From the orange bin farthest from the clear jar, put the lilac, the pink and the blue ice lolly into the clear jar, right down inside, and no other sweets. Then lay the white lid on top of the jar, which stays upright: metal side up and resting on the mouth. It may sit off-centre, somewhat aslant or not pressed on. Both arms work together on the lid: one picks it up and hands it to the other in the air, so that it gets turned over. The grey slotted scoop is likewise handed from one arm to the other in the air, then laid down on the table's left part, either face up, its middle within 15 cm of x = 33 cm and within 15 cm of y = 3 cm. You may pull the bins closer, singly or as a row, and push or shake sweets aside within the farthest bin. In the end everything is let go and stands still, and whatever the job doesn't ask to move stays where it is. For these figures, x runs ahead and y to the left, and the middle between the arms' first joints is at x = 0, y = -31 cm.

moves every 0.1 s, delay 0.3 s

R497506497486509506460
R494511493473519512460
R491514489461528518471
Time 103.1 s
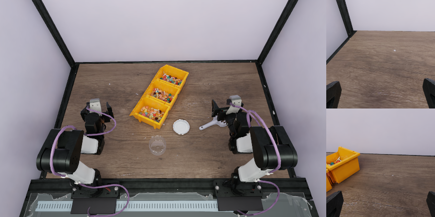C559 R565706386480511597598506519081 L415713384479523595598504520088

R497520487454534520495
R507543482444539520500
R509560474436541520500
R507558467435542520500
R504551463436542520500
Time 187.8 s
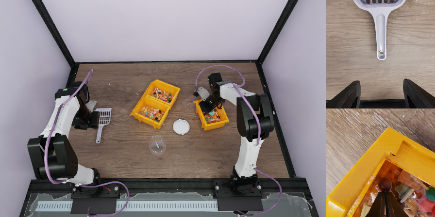C559 R546735389472595515573511568002 L415712350499600498600501501045

R500502498
R500504498
R500504498
R500504499
R500504499
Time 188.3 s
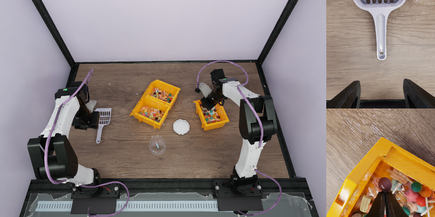C559 R547730391472594518572508569002 L415712350499600498600501501045

R500504499
R500504499
R500504499
R500504499
R500504499
R509505493500505493499
R518506487501511486499
R525505482503515480499
R528497484506518478499
R525492492509516480499
R524494496510516482499
R520500498508512487499
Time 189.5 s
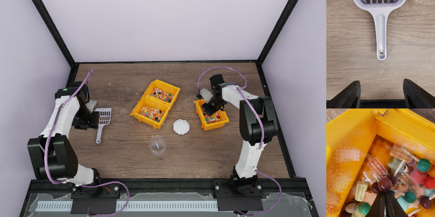C559 R554735383491598517579496562002 L415712350499600498600501501045

R515504499506509491499
R509501502505506495499
R504497504505504498499
R501493507505503499499
R500493507505503500499
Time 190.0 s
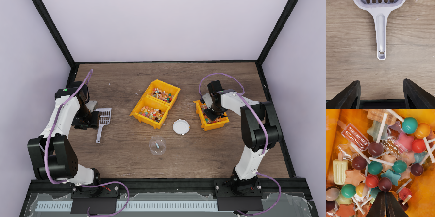C559 R560737379506598521583483554002 L415712350499600498600501501045

R500492506505503500499
R499493506504503500499
R499493505504502500499
R499494504503502500499
R499496502
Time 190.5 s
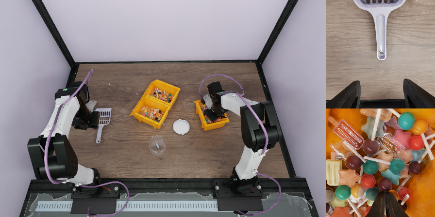C559 R561737380507597523584481552002 L415712350499600498600501501045

R499498501
hold
hold
hold
R500501499499499500518
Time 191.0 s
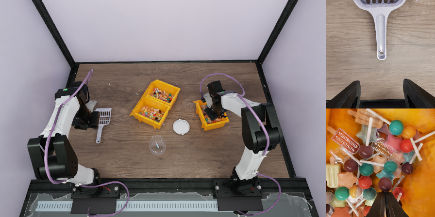C559 R561735381508596525584480550002 L415712350499600498600501501045

R500501499499499500518
R500501499499499500515
hold
hold
hold
R498491500
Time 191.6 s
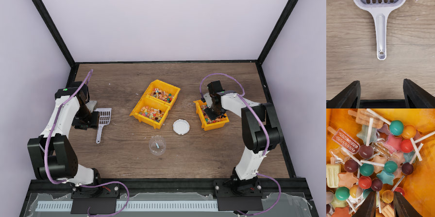C559 R561735381508596525584480550018 L415712350499600498600501501045

R497481501499498500500
R494475504500492503500
R491472506501487505500
R488476507501477509500
R485482507499469511500
R484487510499462514500
R481490511499458516500
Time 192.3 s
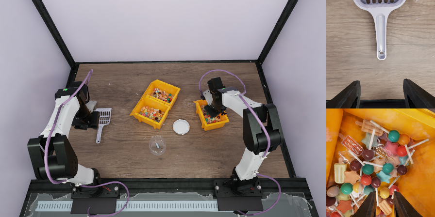C559 R558729383501596527578482560018 L415712350499600498600501501045

R478494510499455517500
R477500508498453517500
R477503504497455517500
R478502503497457517500
R481504499497464515500
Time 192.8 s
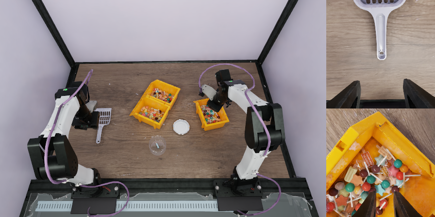C559 R554724390475594522546491589018 L415712350499600498600501501045

R484507496497471513500
R488507492497481510500
R492505492497489508500
R494502494497494506500
R496501496497497506500
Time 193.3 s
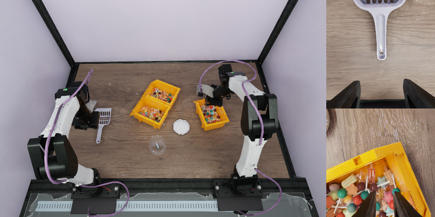C559 R549726392460591510513495599018 L415712350499600498600501501045

R497502496497498505500
R497502497497499505500
R498502497497500504500
R498502498497500503500
R499501498
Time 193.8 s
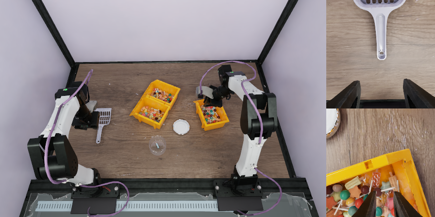C559 R548726391456590507508496600018 L415712350499600498600501501045

hold
hold
hold
hold
hold
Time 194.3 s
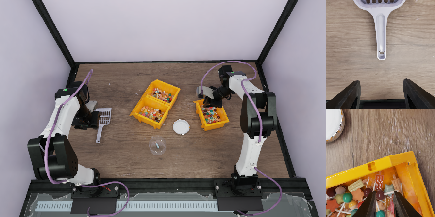C559 R548726390454589505508499600018 L415712350499600498600501501045

R498505499497496502500
R495511498493491505500
R492516497491489506500
R490519494491489506500
R489517490493492504500
R488513491496494503500
R490507494498496502500
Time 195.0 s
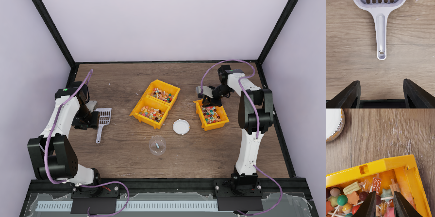C559 R546731392450587497501504600018 L415712350499600498600501501045

R492505496
R493503497
R494503497
R494503497
R494502497
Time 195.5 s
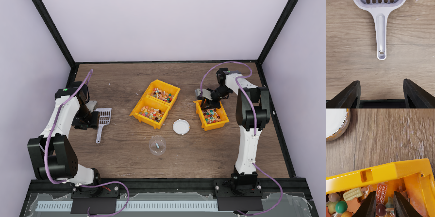C559 R545733390449585492498508600018 L415712350499600498600501501045

R495502497
R497501498
hold
hold
hold
R500504498501497500500
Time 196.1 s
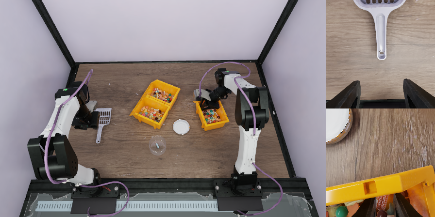C559 R544734390448585491496508600018 L415712350499600498600501501045

R499508496503493500500
R499511496503493500500
R498513495503493500500
R498513497502495499500
R499512499502497499500
R499511501
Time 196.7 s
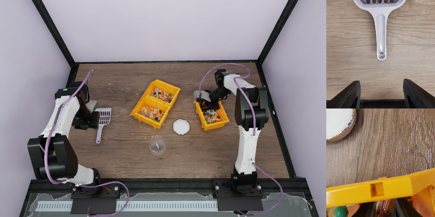C559 R543736388448585489490507599018 L415712350499600498600501501045

R500510501
R499509502
R499508503
R499508504
R499508505
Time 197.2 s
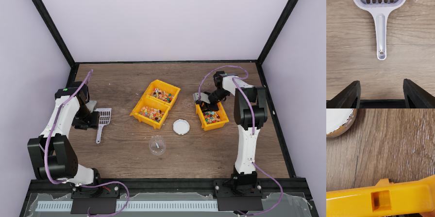C559 R543738388448585489488506599018 L415712350499600498600501501045

R499508505
R499508504
R500508503
R500508502
R500508502
R501507502
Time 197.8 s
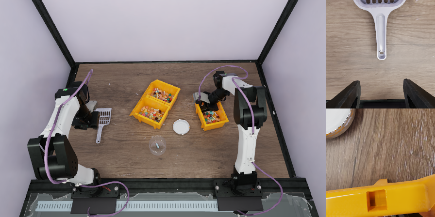C559 R543738389448584489488506599018 L415712350499600498600501501045

R502503502
R502503502
R502503502
R502502502
R502502502
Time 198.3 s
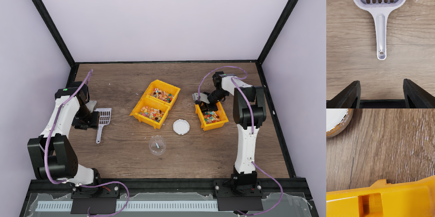C559 R542739389448585489488506599018 L415712350499600498600501501045

R502502502
R502502502
R502502501
R502502501
R502502501
R502502501501500499482
R502502502501500499482
R502502499500500499488
R502502499500500499487
R502502499500500499487
R502496499
R503490499
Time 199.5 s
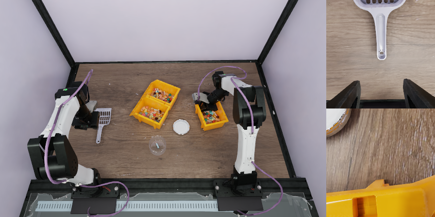C559 R542739390448585490487504599013 L415712350499600498600501501045

R504485499
R505479499
R509471500
R514463502
R520452503
R526445504
R532441503500501503490
R534439500499501503490
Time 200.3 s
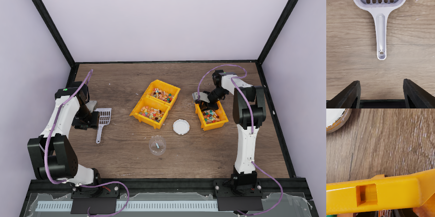C559 R545735392452587489486505599013 L415712350499600498600501501045

R522451494498500504490
R511465488497500504490
R502479484495499504490
R499482487496500504490
R499482490498500504490
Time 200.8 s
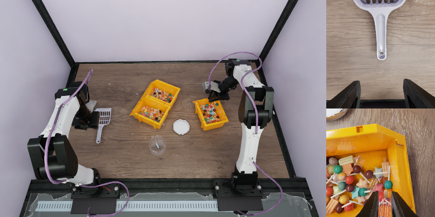C559 R556723396452587493488502599013 L415712350499600498600501501045

R498482492499500504490
R498482494499500504490
R497483496500501504490
R497484500502501504490
R498488501503501503490
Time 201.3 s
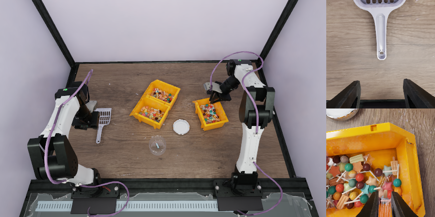C559 R555722392452587487487507599013 L415712350499600498600501501045

R499492502
R500498502
R500502501
R501504501
R501504501
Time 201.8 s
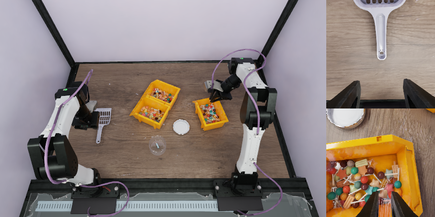C559 R555718392449585490487504599013 L415712350499600498600501501045

R501504501
R501504501
R500504501
R500504501
R500504501
R500504500
R500504500
R500504499
R500503499
R500503498
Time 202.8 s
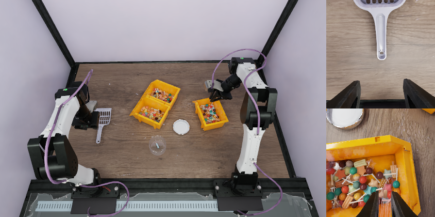C559 R555718393449585491487503599013 L415712350499600498600501501045

R500503499
R500503499
R500502499
R500502499
R483494486499501497490
R466486474499502495490
R448483460500504489490
R435474458506505484490
R432475459509508481490
R435484461509512479490
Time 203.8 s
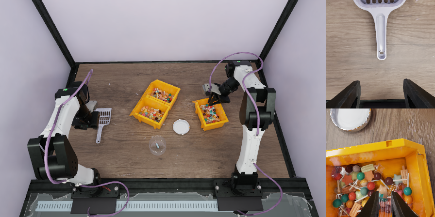C559 R545720382453587484486511598012 L415712350499600498600501501045

R438493463508515478490
R439498464508517477490
R439496463508517477490
R440493463509518477490
R442492467510518480490
